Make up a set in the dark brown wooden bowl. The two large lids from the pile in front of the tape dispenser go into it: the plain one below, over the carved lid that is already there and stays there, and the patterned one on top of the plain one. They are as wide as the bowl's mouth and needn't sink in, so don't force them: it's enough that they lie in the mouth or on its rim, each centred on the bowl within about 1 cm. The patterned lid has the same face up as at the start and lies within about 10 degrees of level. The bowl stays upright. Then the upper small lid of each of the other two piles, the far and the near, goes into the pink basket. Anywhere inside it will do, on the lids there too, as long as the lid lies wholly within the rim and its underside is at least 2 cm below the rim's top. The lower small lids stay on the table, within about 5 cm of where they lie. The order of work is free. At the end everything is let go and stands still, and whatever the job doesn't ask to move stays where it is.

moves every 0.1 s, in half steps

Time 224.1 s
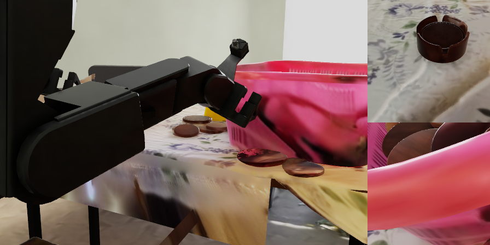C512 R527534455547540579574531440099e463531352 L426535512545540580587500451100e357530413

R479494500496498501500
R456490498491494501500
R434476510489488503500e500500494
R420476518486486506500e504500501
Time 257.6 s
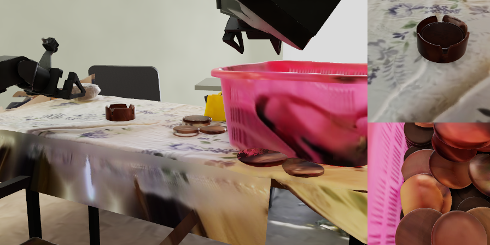C512 R543508490534573559586500450086e541479388 L426535512545540580587500451100e357530413

R403462532507488498500e479512539
R432468522505490497500e484510529
R430482521506490500507
R428490521505494497507
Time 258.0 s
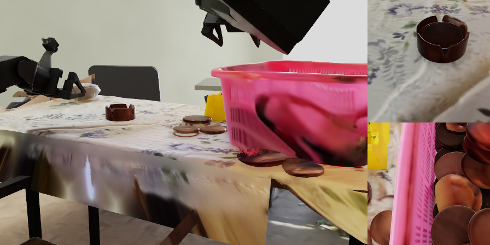C512 R532504493534572561588500452091e538481394 L426535512545540580587500451100e357530413

R407492527505490497500
R421492523504488499500
R433500518504490499500
R435512519505494497500
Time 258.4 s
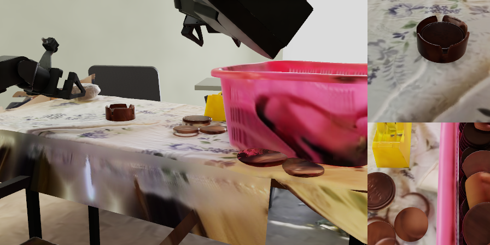C512 R521504497533570564589500455092e534483399 L426535512545540580587500451100e357530413

R412524526504492499500
R429522519500492500500
R446530516501492498506
R458540520503496497506
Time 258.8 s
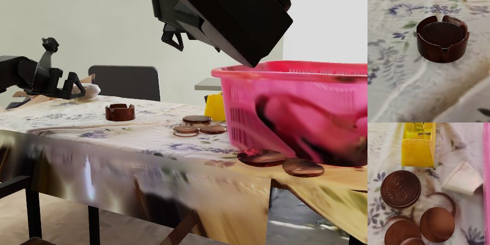C512 R510508501531568567591500458096e528487404 L426535512545540580587500451100e357530413

R440560523500496500500
R449546515
R467546517501496498500
R482552524503496497500
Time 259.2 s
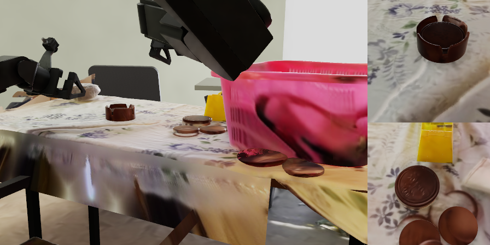C512 R503517505530566569592500461098e522492407 L426535512545540580587500451100e357530413

R472576522498496499500
R476554515e463534503
R492550518e468528502
R504554527502498501500
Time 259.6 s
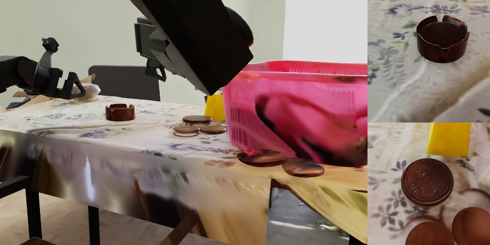C512 R500528510528565571593499464098e516498407 L426535512545540580587500451100e357530413

R506572527
R504556514497502501500
R505546518
R505538529502498501500
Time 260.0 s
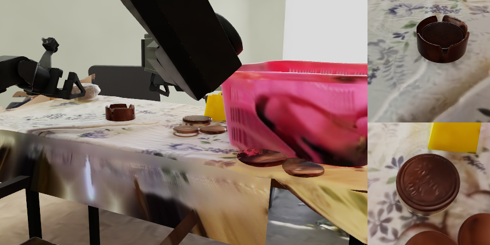C512 R502538514527565571594500465098e512500408 L426535512545540580587500451100e357530413

R510538528
R512530523
R506520521
R503508524
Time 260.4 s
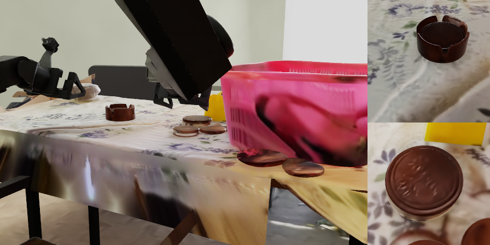C512 R504546517527566570594499465098e509501411 L426535512545540580587500451100e357530413

R500498525
R501494523
R501496521
R501498521
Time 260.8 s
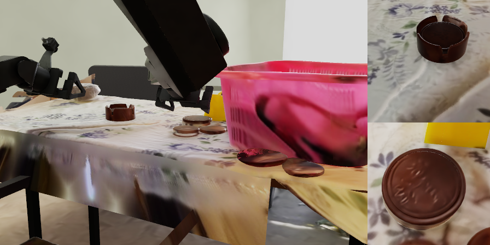C512 R505549519527566570593499464098e508500413 L426535512545540580587500451100e357530413

R499496523
R498492520
R494488517
R496486513
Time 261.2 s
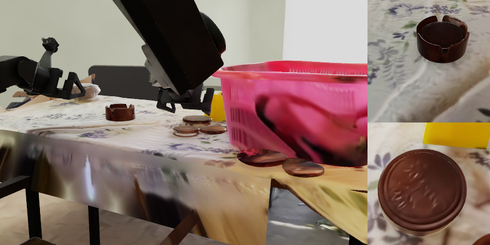C512 R506550520528566570593499464098e507500414 L426535512545540580587500451100e357530413

R494484513
R494484513
R494484513
R494484513
R494484513
R494484513
R494488511
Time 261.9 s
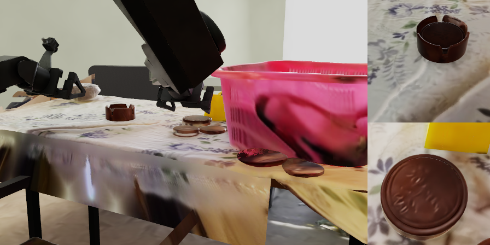C512 R506548521527565571593499464098e507499415 L426535512545540580587500451100e357530413

R496494507
hold
hold
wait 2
R500506506
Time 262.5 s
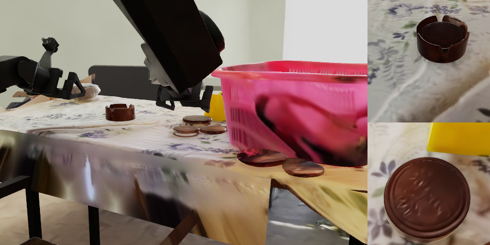C512 R505548522527565571594500465098e506499415 L426535512545540580587500451100e357530413

R501516511
R505524512
R507526511
R514528509
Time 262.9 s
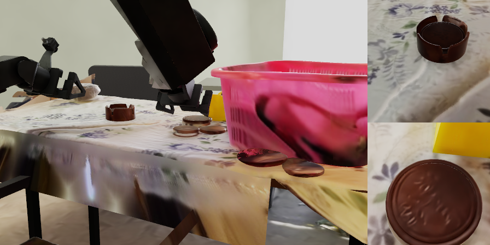C512 R505552525526564572594500465098e504498419 L426535512545540580587500451100e357530413

R513528511
R515526513
R514522515
R512512508
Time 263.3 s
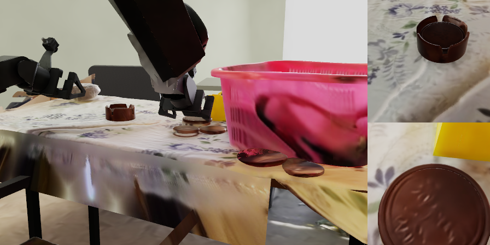C512 R507556528527565572594500465098e500495423 L426535512545540580587500451100e357530413

R513510506
R512508508
R509506511
R509502511
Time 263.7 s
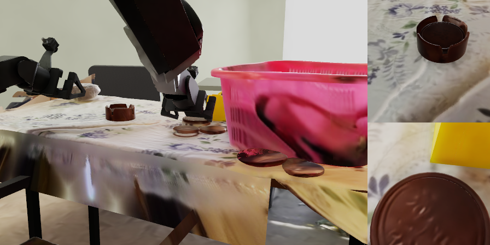C512 R508556531527565572594500465098e498492427 L426535512545540580587500451100e357530413

R510506509
R513510506
R513510504
R511508499
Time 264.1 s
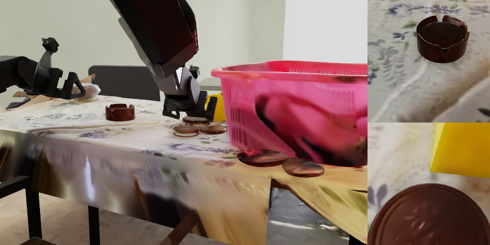C512 R509557533527565571594500465098e496489431 L426535512545540580587500451100e357530413

R508506496
R503504497
hold
hold
hold
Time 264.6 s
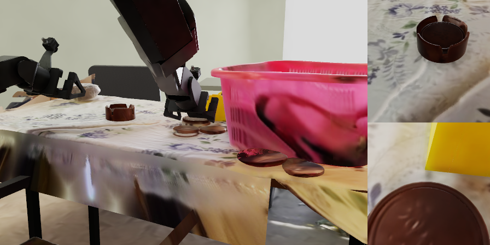C512 R510557533527565571594499465098e495489431 L426535512545540580587500451100e357530413

R501500498500498500460
R500500500500498500460
R503502499501500498460
R505502497501500498460
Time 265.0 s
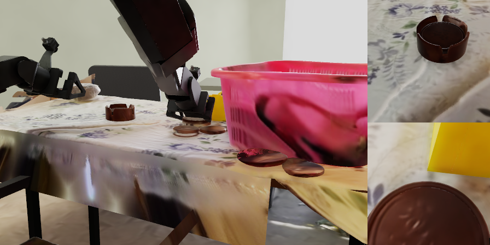C512 R510557533527565571594500465081e496489431 L426535512545540580587500451100e357530413

R501502498498500499460
R503502497498500499460
R499482496
R497462491
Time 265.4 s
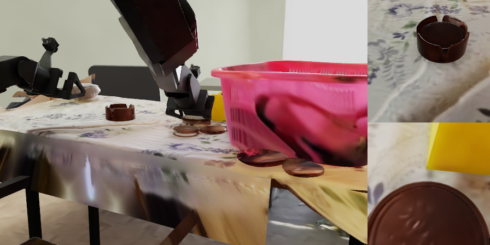C512 R509555532527567569593500464081e497489430 L426535512545540580587500451100e357530413

R480440485507494498490
R465436472505494497490
R433448478504492499490
R415460489506490500490
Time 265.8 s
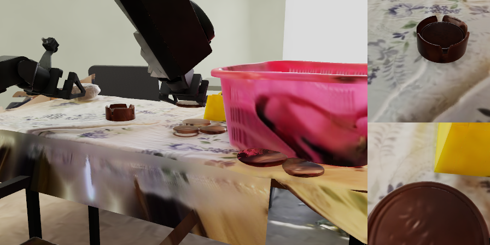C512 R503544528528566570593500463081e503495422 L426535512545540580587500451100e357530413

R419476491504492499490
R421508489503494499490
R418530492502494501490
R421540491499494502490
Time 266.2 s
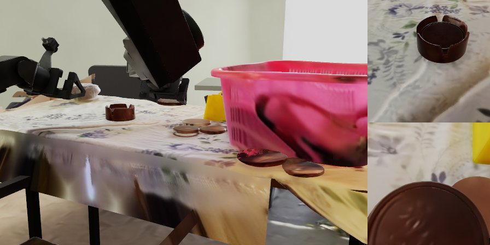C512 R490545528526564572594501466081e498498422 L426535512545540580587500451100e357530413

R454530492
R484536491
R494540492
R485546489
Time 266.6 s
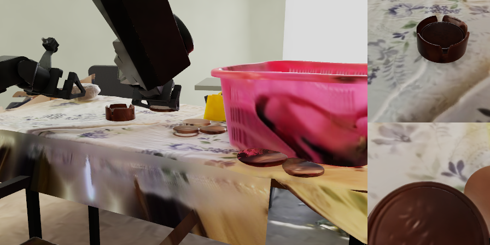C512 R486549528526563573594500466081e494500423 L426535512545540580587500451100e357530413

R480542489
R486530491
R494528492
R494528492
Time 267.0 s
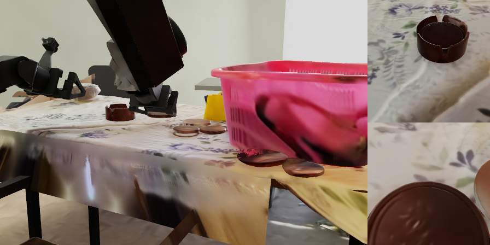C512 R485553528526563573594499466081e492500423 L426535512545540580587500451100e357530413

R493530489
R493526489e499498502
R492526491e499498504
R497520495497496495490
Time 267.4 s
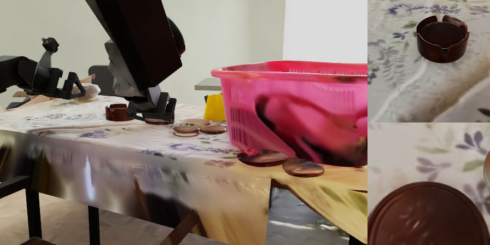C512 R484557526525565572594501466081e491500424 L426535512545540580587500451100e357530413

R503512497
R498504499
hold
hold
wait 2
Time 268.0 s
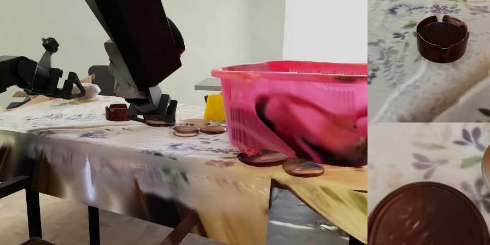C512 R484558526525565571594500466081e491500424 L426535512545540580587500451100e357530413

R498500499501500498520
R500500500501500498520
R498500499500498500518
hold
